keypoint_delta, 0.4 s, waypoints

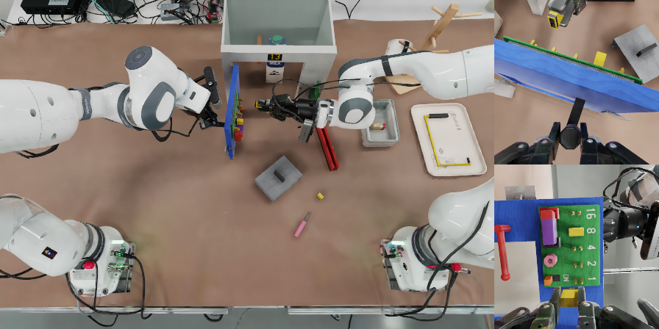R 41 831 524, -99 1 14, -1 -100 -1, 20. L -116 832 470, 36 93 8, 24 0 -97, 23. Camera 1043, -1 94 35, 100 1 0

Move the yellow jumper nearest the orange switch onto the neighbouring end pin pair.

R486487510500483493500523494 L500500500494500522505500479
